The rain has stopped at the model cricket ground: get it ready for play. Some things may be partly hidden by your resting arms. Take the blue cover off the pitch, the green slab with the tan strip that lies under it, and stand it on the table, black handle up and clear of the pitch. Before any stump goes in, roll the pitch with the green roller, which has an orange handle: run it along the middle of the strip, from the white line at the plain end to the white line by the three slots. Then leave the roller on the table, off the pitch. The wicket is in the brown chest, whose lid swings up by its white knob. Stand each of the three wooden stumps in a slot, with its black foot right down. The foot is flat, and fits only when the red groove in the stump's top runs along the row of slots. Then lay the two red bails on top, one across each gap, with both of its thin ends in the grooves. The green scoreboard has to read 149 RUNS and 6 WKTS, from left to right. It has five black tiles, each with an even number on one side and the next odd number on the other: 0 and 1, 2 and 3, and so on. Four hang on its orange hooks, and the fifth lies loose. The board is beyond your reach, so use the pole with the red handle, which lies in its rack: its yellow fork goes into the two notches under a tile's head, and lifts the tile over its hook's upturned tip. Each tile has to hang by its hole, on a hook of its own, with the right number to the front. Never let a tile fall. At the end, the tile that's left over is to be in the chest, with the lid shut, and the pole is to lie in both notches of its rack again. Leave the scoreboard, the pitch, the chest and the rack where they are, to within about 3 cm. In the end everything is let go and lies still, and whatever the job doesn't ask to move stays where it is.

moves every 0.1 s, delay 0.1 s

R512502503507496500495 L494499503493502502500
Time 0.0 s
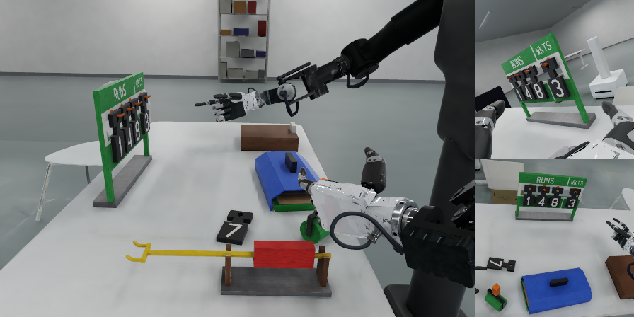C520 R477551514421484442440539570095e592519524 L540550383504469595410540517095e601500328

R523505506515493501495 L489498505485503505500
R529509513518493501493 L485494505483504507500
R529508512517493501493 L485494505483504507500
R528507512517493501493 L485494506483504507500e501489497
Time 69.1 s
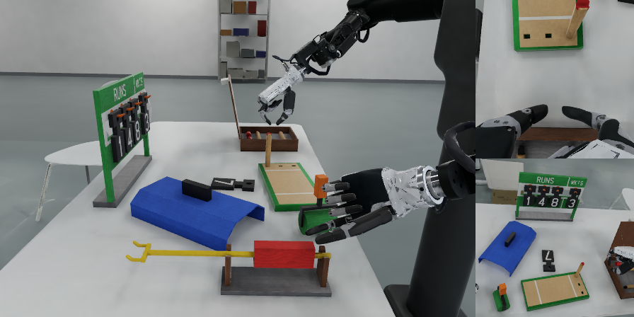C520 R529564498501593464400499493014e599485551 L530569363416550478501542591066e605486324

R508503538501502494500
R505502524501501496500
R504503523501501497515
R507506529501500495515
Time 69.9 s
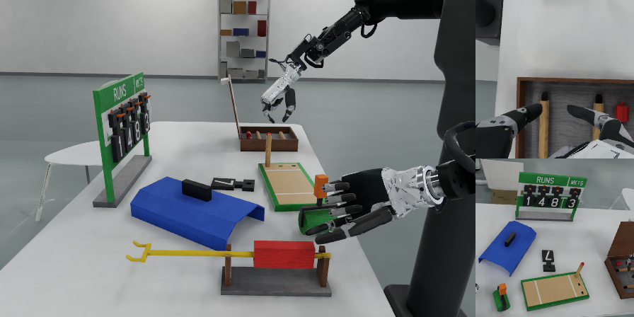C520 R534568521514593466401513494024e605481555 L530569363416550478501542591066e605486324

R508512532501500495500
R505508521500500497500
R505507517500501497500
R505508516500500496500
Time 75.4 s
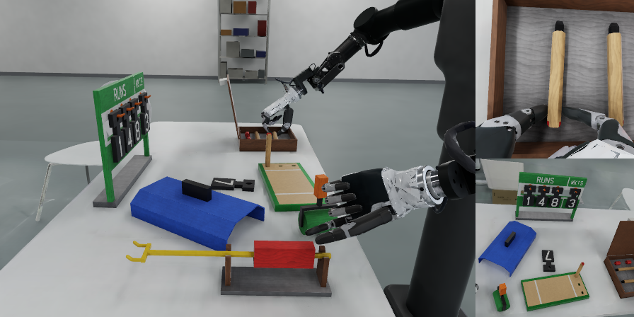C520 R534585539495590457400493496012e607497553 L530569363416550478501542591067e605486324

R500501502500500500495
R500501502501501500495
R500497502501501500505
R500494502
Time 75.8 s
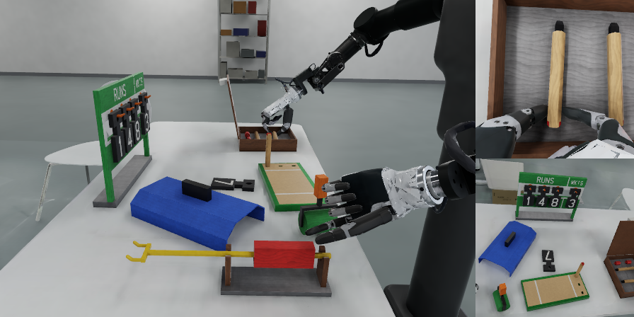C520 R534585539495590458400493496012e608495554 L530569363416550478501542591067e605486324

R499481502
R498468501
R497462503
R496462504
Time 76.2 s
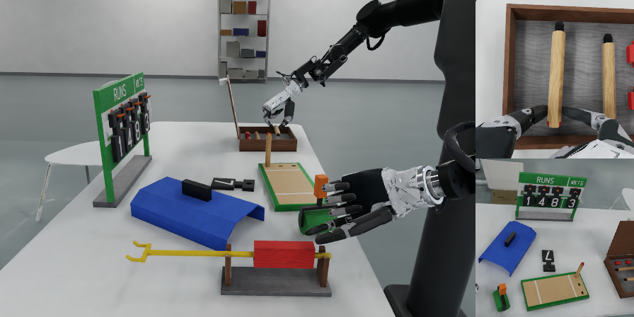C520 R535576539497590457400494495012e610490556 L530569363416550478501542591067e605486324

R496476503
R496490503
R498497501
R498497501
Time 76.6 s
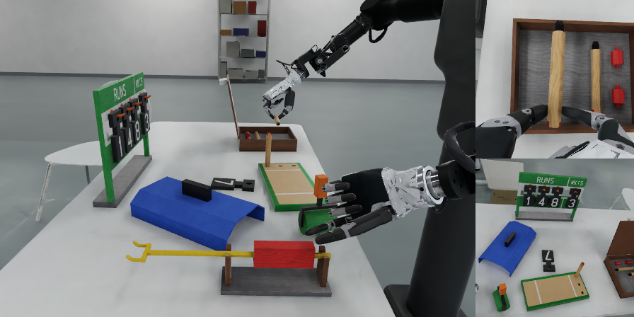C520 R534570540496591458400493496012e612485557 L530569363416550478501542591067e605486324

R498497501
R498497500
R498498500
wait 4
R496500487506496501500
R492499474513492502500
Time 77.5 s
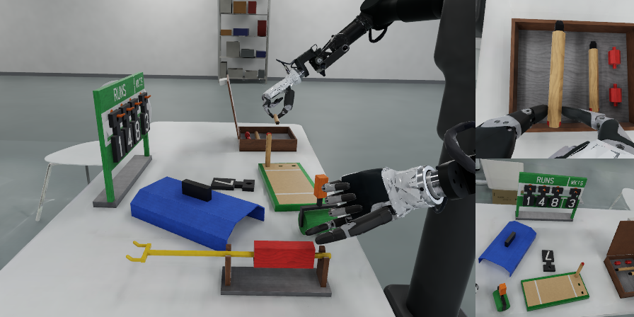C520 R533570537496593465401492492012e611484557 L530569363416550478501542591067e605486324

R490497465514491503500
R489496465514491504500
R490497465515491503500
R491498465515491503500
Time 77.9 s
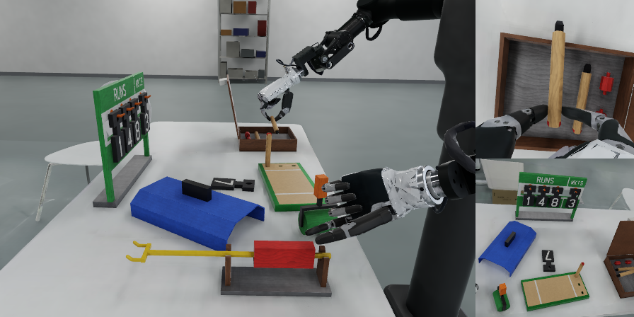C520 R529570526495599484403492479012e606483555 L530569363416550478501542591067e605486324

R490498465514490503500
R491498465514491502500
R490498464515491503500
R490498463515490503500
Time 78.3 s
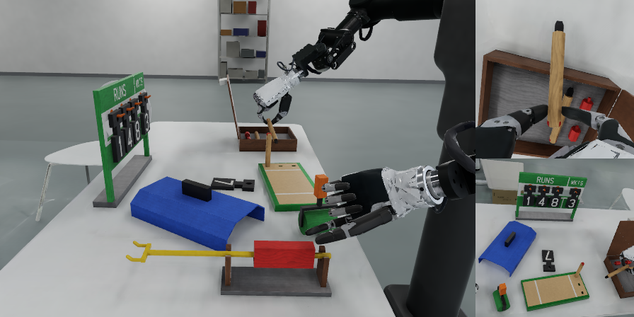C520 R525569513491599506406494466012e598484549 L530569363416550478501542591067e605486324

R491499464514490503500
R492499468512491503500
R496500476508494501500
R497501481506496501500
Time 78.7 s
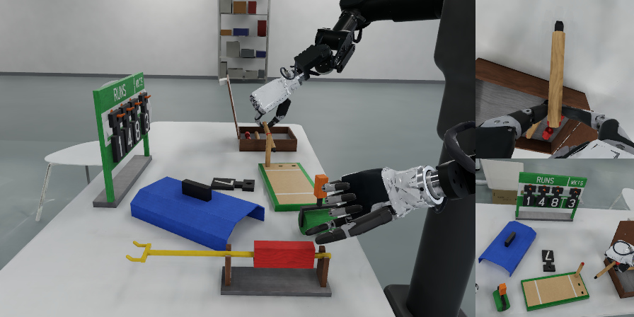C520 R522569502486597522411497455012e589486542 L530569363416550478501542591067e605486324

R497503484506496501500
R497503486505496501500
R497502489504498501500e495510493
R499502493503499500500e498510496
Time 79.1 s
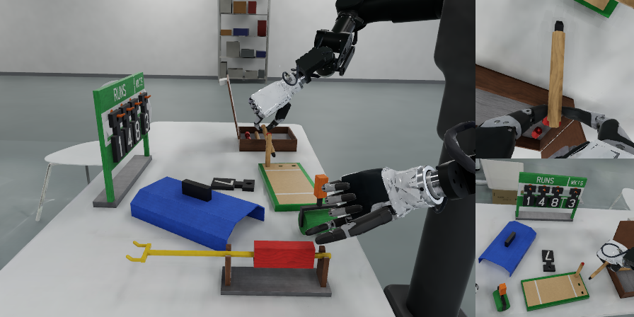C520 R520569497483594529413499451012e586487538 L530569363416550478501542591067e605486324

R502507495
R501507497
R500507496
R500507496
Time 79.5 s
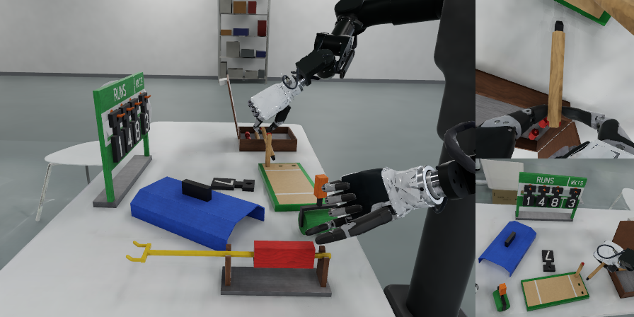C520 R521571495483594529413500450012e585490536 L530569363416550478501542591067e605486324

R501506497
R501504499e503508501
R501502500e503507502
R503503501
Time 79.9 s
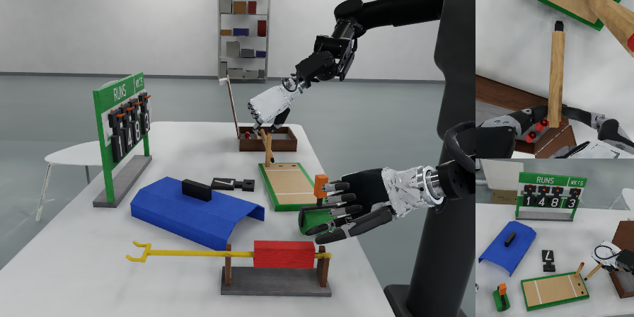C520 R520572494483594529413500450012e585492536 L530569363416550478501542591067e605486324

R501501501
R501501501
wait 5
R501502496
R501503493
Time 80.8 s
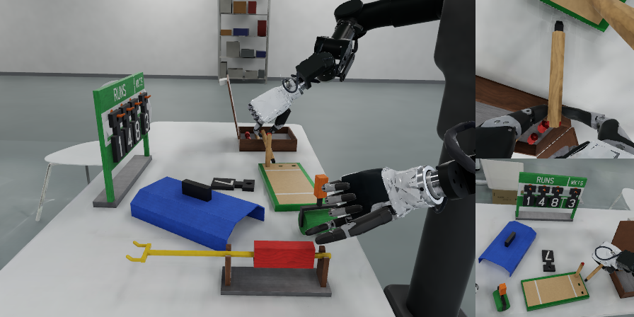C520 R521573493483594530413500450012e585493536 L530569363416550478501542591067e605486324

R503501492496502500500
R504497494493504499500
R506495494490505498500
R506494492487506498500e512508511
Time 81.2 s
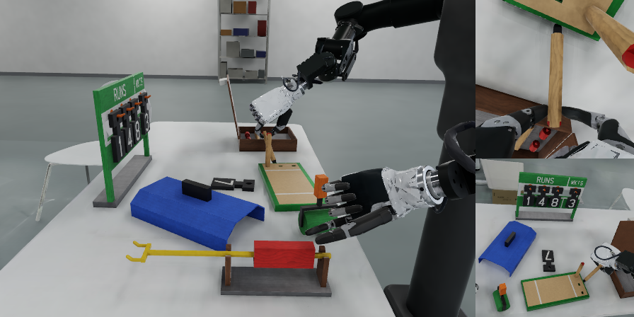C520 R522571491486597519410496456012e587494538 L530569363416550478501542591067e605486324

R507495492485506498500e514510512
R510497493485507497500
R510497492485508497500
R508496491484507497500
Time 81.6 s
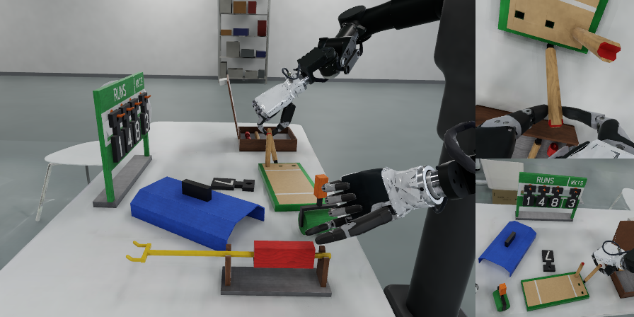C520 R525569488490599501406491466012e591496542 L530569363416550478501542591067e605486324

R507497491484507497500
R507497491484507497500
R506498490484507497500
R505498490484508497500
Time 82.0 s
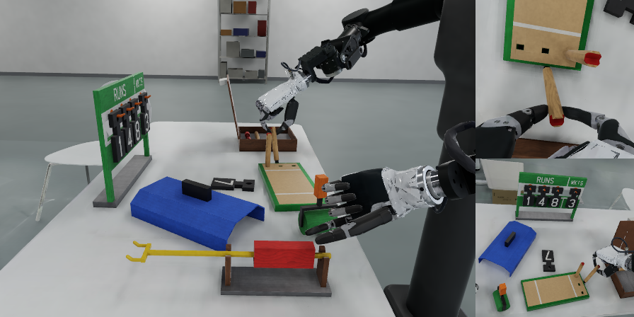C520 R527567484493597479403488479012e595498544 L530569363416550478501542591067e605486324

R504500493491504498500
R503500493492503499500
R502499492490505498500
R502500492490504498500
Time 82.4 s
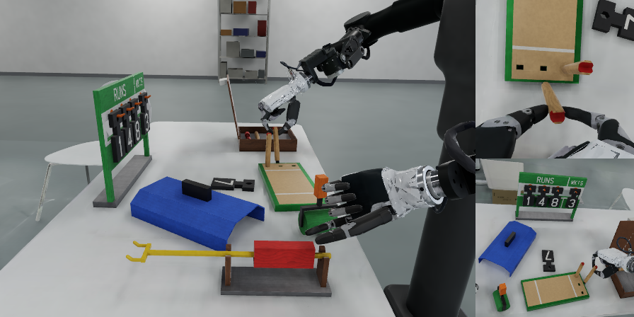C520 R528567481493593463401488489012e598501546 L530569363416550478501542591067e605486324

R502500492490504498500
R501500493490505498500
R501500492490505498500
R501501494493503499500
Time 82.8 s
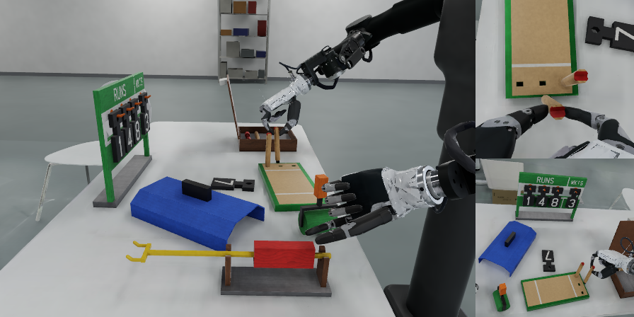C520 R528566478492588452401490497012e599503546 L530569363416550478501542591067e605486324

R501501497
hold
hold
hold
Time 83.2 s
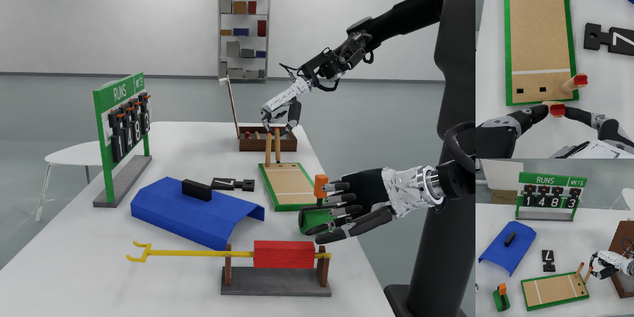C520 R528567478492587450401490498012e600503546 L530569363416550478501542591067e605486324

R501496500500500501500
R502492502
R503491500501501503500
R503492498501502505500
R504497493500501504500
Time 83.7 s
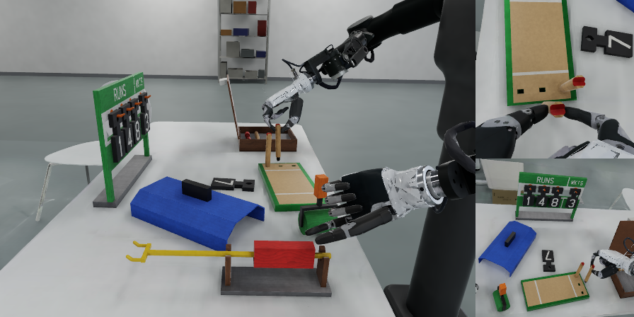C520 R529563477487586451401484499012e600503547 L530569363416550478501542591067e605486324

R504501492
R503501493
R502500494500500501500
R502501494
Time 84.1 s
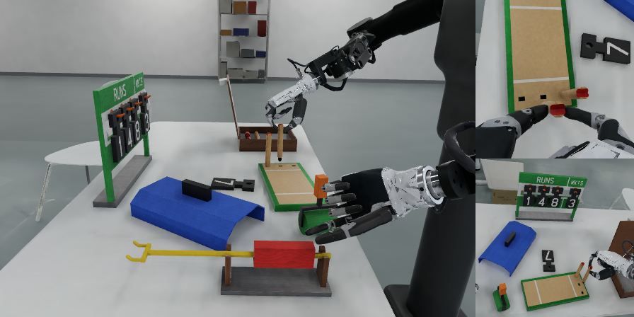C520 R530563474485586451402483499012e600505546 L530569363416550478501542591067e605486324

R503502493500500501500
R503502494
R503503494501500501500
R502502496
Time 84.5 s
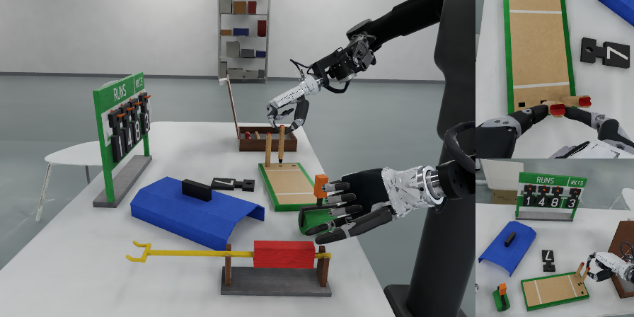C520 R531564472484586451402481500012e600506545 L530569363416550478501542591067e605486324

R501501498
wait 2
R500502500
R500503500
R500505501
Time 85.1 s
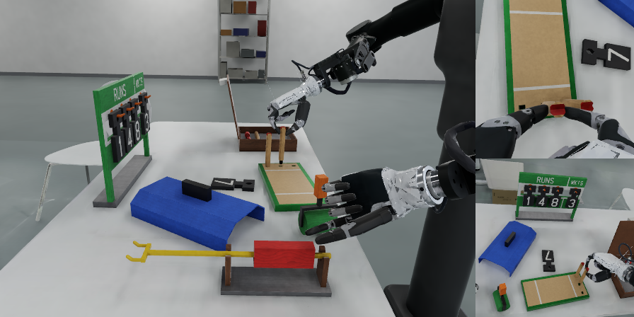C520 R531564471484586451402481499012e599506544 L530569363416550478501542591067e605486324

R500506500
R500506500
R500506500
R500504500
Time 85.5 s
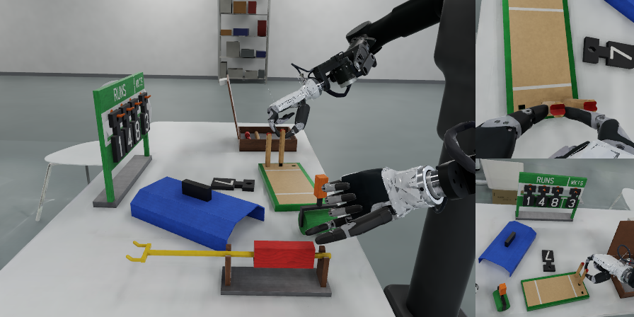C520 R531566471484586451402481499012e599507544 L530569363416550478501542591067e605486324

R500502500
hold
hold
R500503500
R500506500
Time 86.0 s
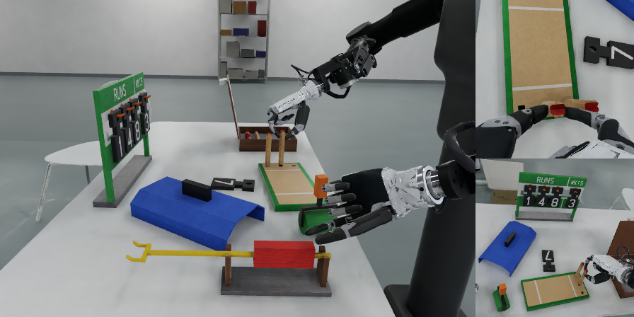C520 R531567471484586451402481499011e599508543 L530569363416550478501542591067e605486324

R501505500501500500514
R501502500500500500514
R500500500500500500505
hold
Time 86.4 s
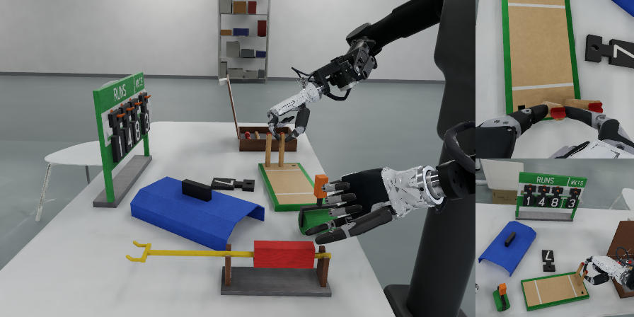C520 R531568471484586452402481499014e600508544 L530569363416550478501542591067e605486324

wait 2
R499491509
R499483518
R495486529
R494495535501500499500
